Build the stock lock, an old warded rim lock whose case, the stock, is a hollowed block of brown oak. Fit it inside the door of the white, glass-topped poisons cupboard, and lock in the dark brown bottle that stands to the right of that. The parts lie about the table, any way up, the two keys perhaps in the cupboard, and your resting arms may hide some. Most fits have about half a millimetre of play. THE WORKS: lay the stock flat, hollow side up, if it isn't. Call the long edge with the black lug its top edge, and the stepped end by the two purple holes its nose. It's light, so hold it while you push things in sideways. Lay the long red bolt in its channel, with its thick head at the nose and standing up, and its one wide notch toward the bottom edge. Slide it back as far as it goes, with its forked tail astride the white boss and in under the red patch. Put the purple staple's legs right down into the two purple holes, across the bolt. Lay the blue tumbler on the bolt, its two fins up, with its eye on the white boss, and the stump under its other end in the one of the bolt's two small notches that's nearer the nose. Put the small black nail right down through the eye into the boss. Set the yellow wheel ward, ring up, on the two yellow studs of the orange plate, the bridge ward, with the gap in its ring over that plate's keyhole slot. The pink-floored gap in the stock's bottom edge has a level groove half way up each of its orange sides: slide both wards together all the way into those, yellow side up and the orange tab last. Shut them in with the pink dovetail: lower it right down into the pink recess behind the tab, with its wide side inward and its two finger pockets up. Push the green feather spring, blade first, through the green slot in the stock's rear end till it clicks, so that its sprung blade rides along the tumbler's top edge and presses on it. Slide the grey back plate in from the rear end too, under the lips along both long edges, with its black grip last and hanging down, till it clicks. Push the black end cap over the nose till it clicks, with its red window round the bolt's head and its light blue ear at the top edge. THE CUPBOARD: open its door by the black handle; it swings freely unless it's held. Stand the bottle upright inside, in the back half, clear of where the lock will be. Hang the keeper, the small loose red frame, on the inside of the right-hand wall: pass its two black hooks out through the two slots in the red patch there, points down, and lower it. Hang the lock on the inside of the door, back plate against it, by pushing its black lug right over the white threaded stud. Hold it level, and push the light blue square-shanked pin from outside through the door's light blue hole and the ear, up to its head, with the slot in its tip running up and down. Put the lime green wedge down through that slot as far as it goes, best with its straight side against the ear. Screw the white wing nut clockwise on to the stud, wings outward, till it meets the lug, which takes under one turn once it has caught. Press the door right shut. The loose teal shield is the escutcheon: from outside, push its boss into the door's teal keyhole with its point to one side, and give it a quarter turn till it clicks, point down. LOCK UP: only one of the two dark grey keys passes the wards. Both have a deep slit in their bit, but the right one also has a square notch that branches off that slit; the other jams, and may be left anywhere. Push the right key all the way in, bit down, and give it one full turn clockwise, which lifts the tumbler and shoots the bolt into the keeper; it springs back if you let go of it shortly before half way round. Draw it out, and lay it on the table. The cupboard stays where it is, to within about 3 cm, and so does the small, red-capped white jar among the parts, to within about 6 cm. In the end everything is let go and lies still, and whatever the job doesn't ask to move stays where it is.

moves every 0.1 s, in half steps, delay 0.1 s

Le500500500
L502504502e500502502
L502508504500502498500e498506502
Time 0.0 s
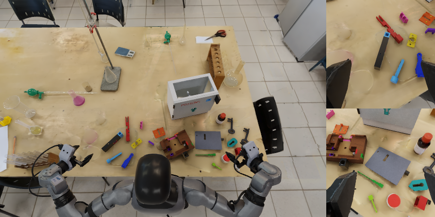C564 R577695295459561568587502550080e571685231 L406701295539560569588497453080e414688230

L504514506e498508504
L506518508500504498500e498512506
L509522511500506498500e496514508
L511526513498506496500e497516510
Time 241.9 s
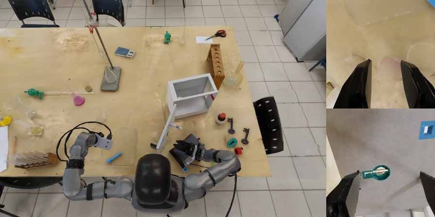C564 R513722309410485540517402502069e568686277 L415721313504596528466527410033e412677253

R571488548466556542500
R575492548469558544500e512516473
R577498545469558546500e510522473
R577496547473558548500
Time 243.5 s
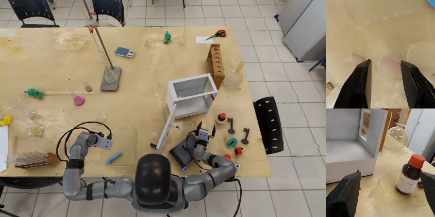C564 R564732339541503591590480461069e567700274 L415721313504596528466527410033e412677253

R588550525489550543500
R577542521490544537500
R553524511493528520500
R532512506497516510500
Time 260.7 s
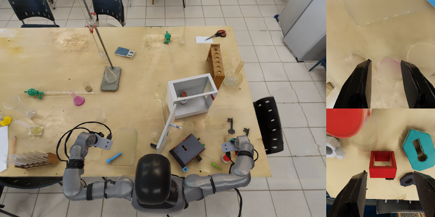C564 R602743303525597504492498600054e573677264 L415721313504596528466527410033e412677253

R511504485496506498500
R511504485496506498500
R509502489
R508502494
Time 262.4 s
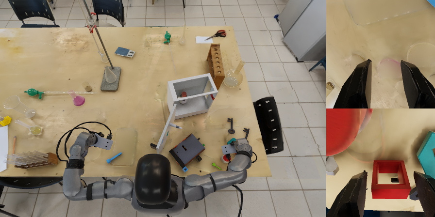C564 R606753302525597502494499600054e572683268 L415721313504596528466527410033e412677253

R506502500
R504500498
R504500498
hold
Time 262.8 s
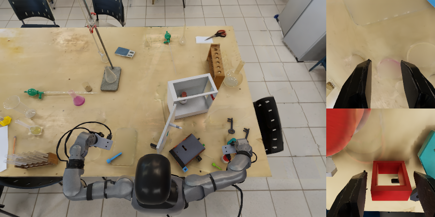C564 R606753302526597502494499600054e572684268 L415721313504596528466527410033e412677253

R504498498
hold
hold
hold
R502498500500500500472
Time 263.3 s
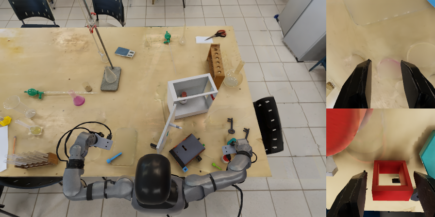C564 R606753301526597502494499600054e572684268 L415721313504596528466527410033e412677253

R500500500500500500472
R500500500500500500484
R502500502500500498489
R500500502500500500489
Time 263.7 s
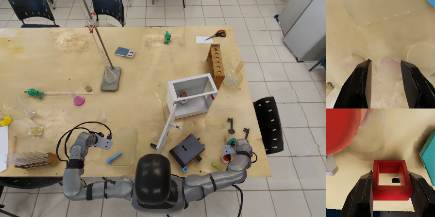C564 R606753301526596502494499600038e572684268 L415721313504596528466527410033e412677253

R500500502500500500489
hold
hold
hold
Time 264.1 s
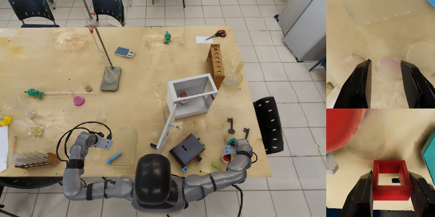C564 R607753301527596502494499600038e572684268 L415721313504596528466527410033e412677253

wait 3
R498494500
R498490500
R496470500
R498450500502500500490
R476430528523496509490
R447426553541490516490
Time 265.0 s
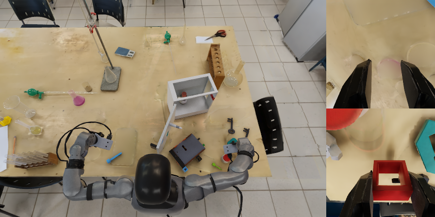C564 R607747302527596504494498600038e572680266 L415721313504596528466527410033e412677253

R425436583555486521490
R414450599559484520490
R408462608561484518490
R412460607561486516490
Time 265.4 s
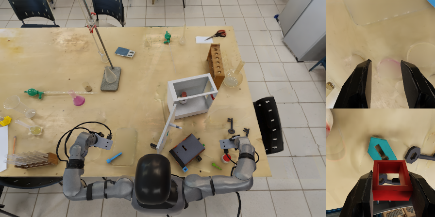C564 R595737315516593534488468594038e573673261 L415721313504596528466527410033e412677253

R414458607561488516490
R414454607563488516490
R408456606563488516490
R406454606565488514490
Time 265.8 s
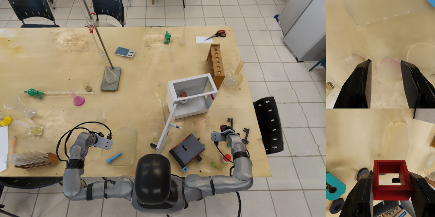C564 R581732332505576565486436576038e572674262 L415721313504596528466527410033e412677253

R408450604565490514490
R412444601567492514490
R418438601569496512490
R418434603571500514490
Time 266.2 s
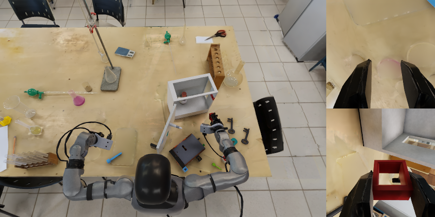C564 R566727349495548587490413548038e571681269 L415721313504596528466527410033e412677253

R444428608573510512490
R473420612577522509490
R507432584556520507490
R525450555536516504490
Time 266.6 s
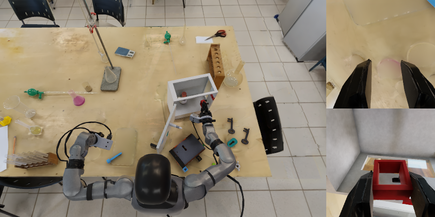C564 R555720367498511599499401511038e566692280 L415721313504596528466527410033e412677253

R530460526520508501490
R505472516512502501490
R494474508508498502490
R488476507506498504490
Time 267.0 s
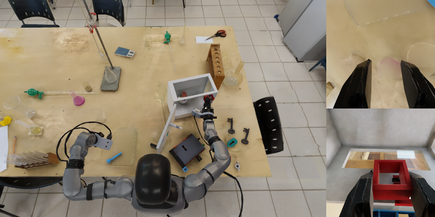C564 R561716372505502600498400502038e562695284 L415721313504596528466527410033e412677253

R488478507506498504490
R488478507506498504490
R490480505506498502490
R490484505
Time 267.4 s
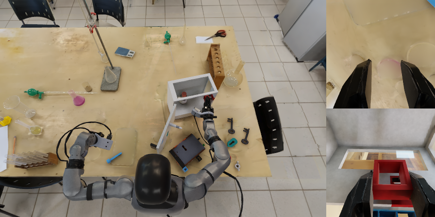C564 R561715372505500600499400501038e562695284 L415721313504596528466527410033e412677253

R492490502
R496494502
hold
hold
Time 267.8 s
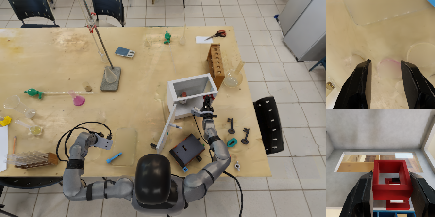C564 R560714373504499600499400499038e562695284 L415721313504596528466527410033e412677253

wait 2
R504500500
R508500502
R510500503500500502490
R516500503
R512500503
R512500503
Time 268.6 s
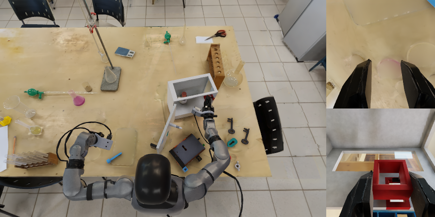C564 R561714373504498600500400498038e562695284 L415721313504596528466527410033e412677253

R514502503
R514502503
R514502503
R514502503
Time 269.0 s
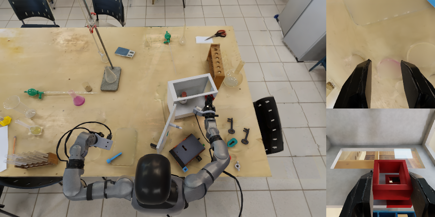C564 R563714374504498600500400498038e561695284 L415721313504596528466527410033e412677253

R514502503
R512500501
R508500502
R506500500
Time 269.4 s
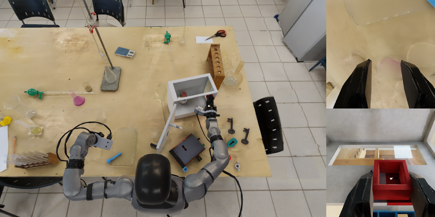C564 R564714374504498600500400498038e561695285 L415721313504596528466527410033e412677253

R508500500
hold
R506500500
R504500500
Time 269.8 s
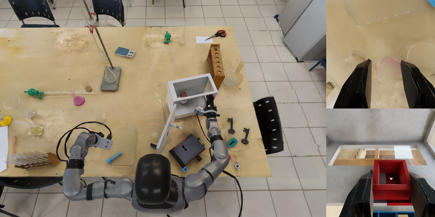C564 R564714374504498600500400498038e561695285 L415721313504596528466527410033e412677253

R504500500
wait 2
R506500500
R512500497500504500490
R510500497
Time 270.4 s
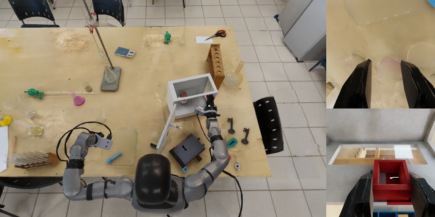C564 R565714374504499600500400499038e561695285 L415721313504596527466527410033e412677253

R514498497500504498490
R518498497500506498490
R518498497500506498490
R522498497500508498490
R526498496500508496490
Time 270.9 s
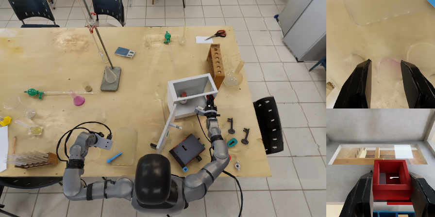C564 R565714374504499600500400499038e561695285 L415721313504596528466527410033e412677253

R526502494500508496490
R526506494500508496490
R526508494500508496490
R526510494500508496490
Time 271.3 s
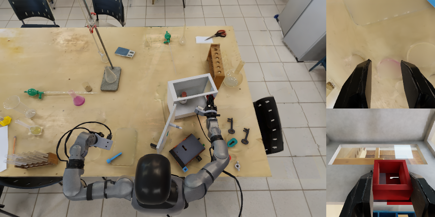C564 R565714374504499600500400499038e561695285 L415721313504596527466527410033e412677253

R524516495498508496490
R524516495496508496490
R526520492496508496490
R526524492494508496490
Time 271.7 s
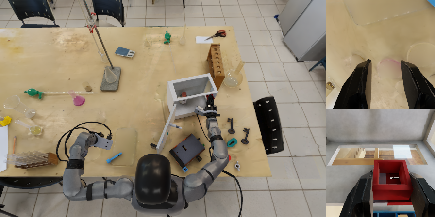C564 R565714374504497600500400497038e561696285 L415721313504596527466527410033e412677253

R526524492494508496490
R524528493492508496490
R524532493492510496490
R526532492492510496490
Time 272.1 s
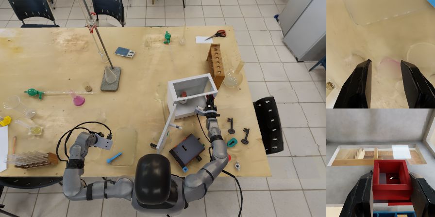C564 R565714374503496600501400496038e560696285 L415721313504596527466527410033e412677253

R526530492490510497490
R525530490490508497490
R523530491490508497490
R523530491490508497490
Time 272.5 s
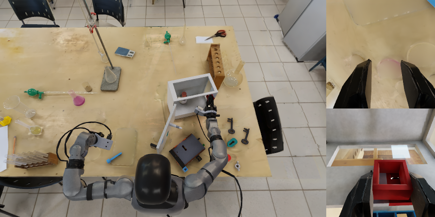C564 R565714374504495600501400495038e560696285 L415721313504596527466527410033e412677253

R523528491490508497490
R524522493492508496490
R524520493494508496490
R524514493496508496490
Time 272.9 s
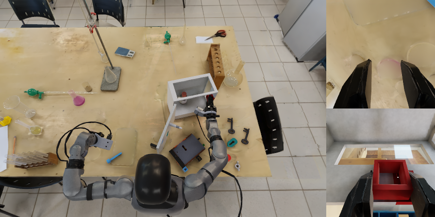C564 R565716374504499600500400499038e560697285 L415721313504596527466527410033e412677253

R522510495496508496490
R522510495496508496490
R522510495496508496490
R518506495498506498514
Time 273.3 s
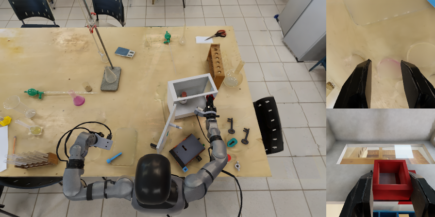C564 R565717374504499600500400499038e560697285 L415721313504596527466527410033e412677253

R514506497498504498513
R502502498500500500509
R498498500502498500500
R496496500
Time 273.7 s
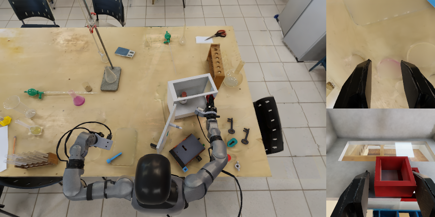C564 R566717374505500600500400500049e560697285 L415721313504596527466527410033e412677253

R494496500502498502500
R494496500
R494496500
R494496500
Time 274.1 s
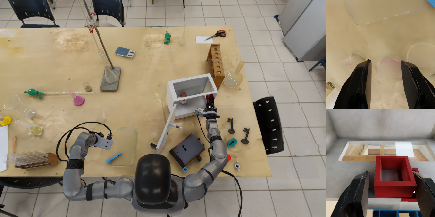C564 R566717374505500600500400500049e560697285 L415721313504596527466527410033e412677253

R494496500
R494496500
R494496502
R494496502
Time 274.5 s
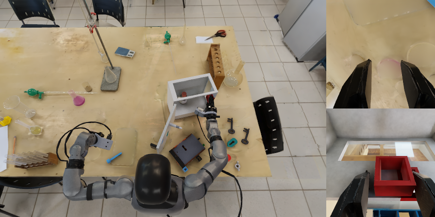C564 R566717374506499600500400499049e560697285 L415721313504596527466527410033e412677253

R496498502
R496498502
R496498502
R496498502
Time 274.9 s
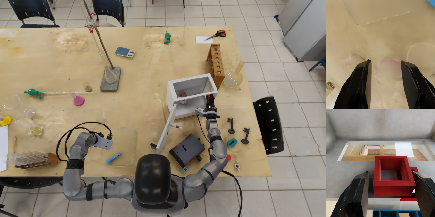C564 R566717374505499600500400499049e560697285 L415721313504596527466527410033e412677253

R496498502
R496498494 L497520482493486476505
R497500488 L494540464483474455505
R494502468 L495554448480462437500
R497504450 L495554444482458435500
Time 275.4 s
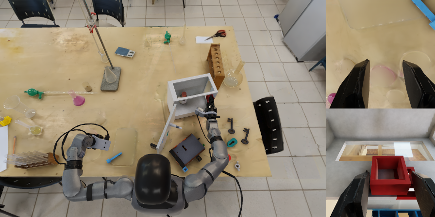C564 R566716373505499600500400499049e562696284 L414725309516596523479526406037e412677253

R490504440 L497552444486454435500
R482504439 L495552442486452437500
R494506430474490500500 L494554438488448439500
R511508423448484497500 L490554436491444442500
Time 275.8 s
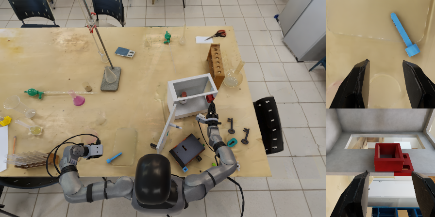C564 R566716362505500600499400501049e568691276 L413735299544587522514517402037e412678252

R517514413430482496500 L488554435495440446500
R502526408422480501500 L480554431499436450500
R508522399422484499500 L484536467510448469500
R508524395420486497500 L479512509523462491500
